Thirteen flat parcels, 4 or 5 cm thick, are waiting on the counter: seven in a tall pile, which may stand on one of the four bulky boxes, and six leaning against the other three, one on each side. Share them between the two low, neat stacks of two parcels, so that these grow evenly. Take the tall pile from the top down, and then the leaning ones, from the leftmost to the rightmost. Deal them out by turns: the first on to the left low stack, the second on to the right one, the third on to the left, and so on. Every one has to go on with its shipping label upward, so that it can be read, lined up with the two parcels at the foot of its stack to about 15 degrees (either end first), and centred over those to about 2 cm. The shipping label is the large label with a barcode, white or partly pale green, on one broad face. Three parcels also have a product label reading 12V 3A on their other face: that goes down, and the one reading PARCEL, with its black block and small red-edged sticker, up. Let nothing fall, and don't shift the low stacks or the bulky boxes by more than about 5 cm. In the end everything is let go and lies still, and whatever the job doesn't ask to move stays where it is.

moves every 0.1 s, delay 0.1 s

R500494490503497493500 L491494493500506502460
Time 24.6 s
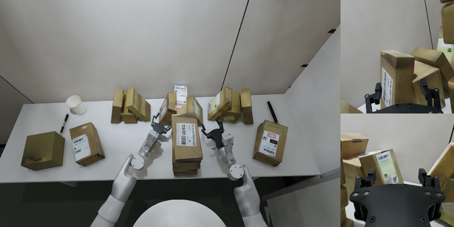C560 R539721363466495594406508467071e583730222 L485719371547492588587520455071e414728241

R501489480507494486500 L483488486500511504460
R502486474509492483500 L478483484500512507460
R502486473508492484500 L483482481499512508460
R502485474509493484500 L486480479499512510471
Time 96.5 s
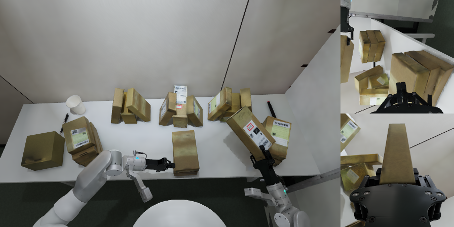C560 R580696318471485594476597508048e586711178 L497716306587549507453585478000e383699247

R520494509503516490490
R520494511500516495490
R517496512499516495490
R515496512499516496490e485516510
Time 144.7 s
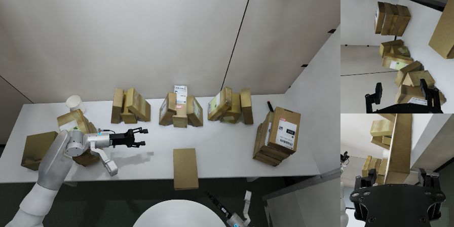C560 R529751284431503572488401493070e580705169 L465684328593531520476592469070e373677243

R487504498493498511500 L473481497494497492500
R492502500496499506500 L472480496493498491500
R496500501498499504500 L476483498494498493500
L480487498495499494500
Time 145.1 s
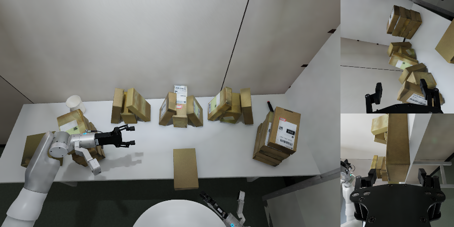C560 R525752283429500570500400500070e579707170 L455676327595522520488591460070e372672239

L483489498496500495500
L485492499497499496500
L488492499498499496500
L490495499498500497500
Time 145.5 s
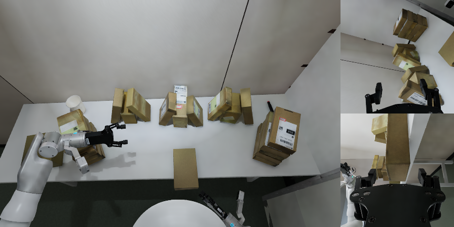C560 R525752283429500570500400500070e579708171 L449671326597516519494590456070e371670237

L492497499498500498500
L494496499498499498500
L494496499498499498500
L494497499
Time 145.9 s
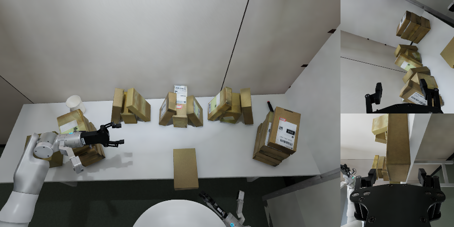C560 R525752283429500570500400500070e579708171 L447669326597513519497589454070e371670236

L493498500498500498500
L496498500
hold
hold
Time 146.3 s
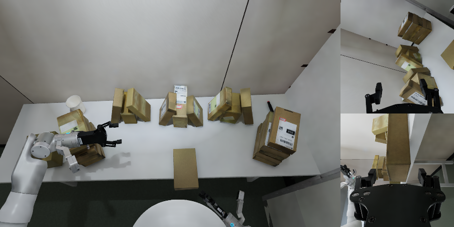C560 R525752283429500570501400500070e579709171 L445669326597512519498588453070e371669235

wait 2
R493500510
R486500520500498499500
R480498523
R478498522
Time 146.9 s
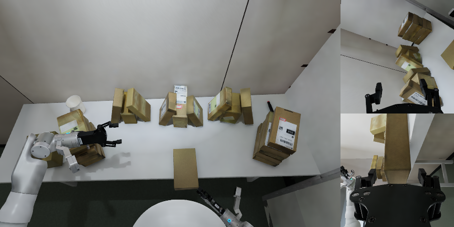C560 R520752289428501569499400500070e577712174 L445669326597512519498588453070e371669235

R482499516
R488499512
R494501505500500500460
R498500501500500500460
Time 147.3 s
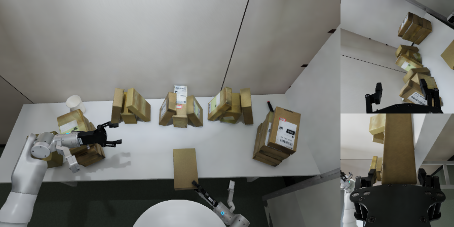C560 R515752294427500569500400500059e574717178 L445669326597512519498588453070e371669235

R500501500500500500460
R500500500500500500460
R500500500500500500460
R500499500500500500460
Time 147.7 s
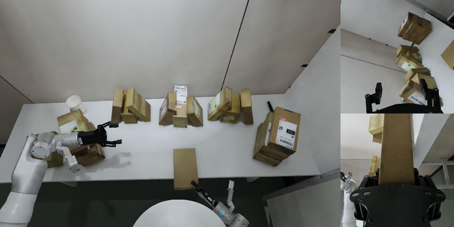C560 R515752294427500569500400500048e574717178 L445669326597512519498588453070e371669235

R500495500
R500490500
R501481501
R501475501
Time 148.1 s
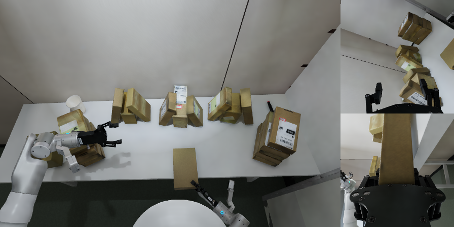C560 R515749294427501569500400501048e575716177 L445669326597512519498588453070e371669235

R498473507507498495490
R495475512512495491490
R494474517515493489490
R494473517515492489490
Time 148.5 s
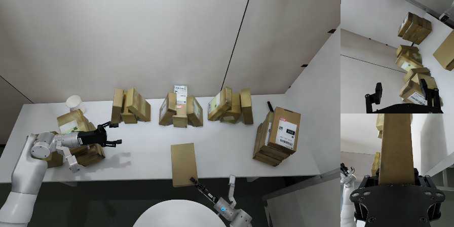C560 R513739298423500564489401488048e577717180 L445669326597512519498588453070e371669235

R494473517515492490490
R494473517515493490490
R493473517516493490490
R493473517516492491490
